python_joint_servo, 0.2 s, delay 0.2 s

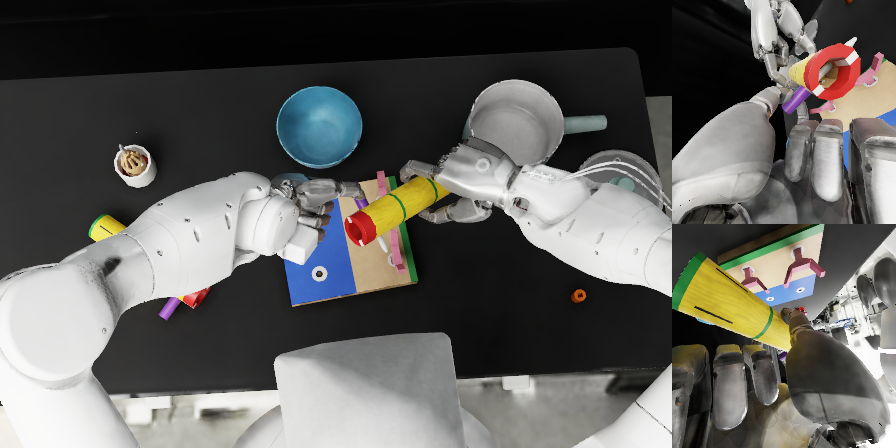R joints 127 -46 -67 97 -71 -36 20, 463 -138 158, 10 52 -85, -88 -35 -32, 45, tips -59 -64 200, -56 -121 200, -30 -76 98, -10 -80 92, 9 -86 81. L joints 126 -22 -49 97 50 -12 -16, 459 -43 210, -4 -96 -29, 20 27 -94, 12, tips -40 86 188, -43 108 191, -25 80 96, -5 82 91, 13 87 82. Camera 124 27 1283, 26 -3 -96, -11 -99 0
right.servo_j([2.216, -0.798, -1.167, 1.694, -1.240, -0.634, 0.349])
right.gripper.move(0.045)
right.move_thumb(-0.059, -0.064, 0.200)
right.move_index(-0.056, -0.121, 0.200)
right.move_middle(-0.030, -0.076, 0.098)
right.move_ring(-0.010, -0.080, 0.092)
right.move_little(0.009, -0.086, 0.081)
left.servo_j([2.197, -0.384, -0.854, 1.701, 0.872, -0.216, -0.272])
left.gripper.move(0.012)
left.move_thumb(-0.040, 0.086, 0.188)
left.move_index(-0.043, 0.108, 0.191)
left.move_middle(-0.025, 0.080, 0.096)
left.move_ring(-0.005, 0.082, 0.091)
left.move_little(0.013, 0.087, 0.082)

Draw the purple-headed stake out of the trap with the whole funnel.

right.servo_j([2.226, -0.819, -1.185, 1.721, -1.265, -0.648, 0.338])
right.gripper.move(0.037)
left.servo_j([2.196, -0.384, -0.856, 1.669, 0.866, -0.194, -0.295])
left.gripper.move(0.005)
left.move_index(-0.043, 0.109, 0.191)
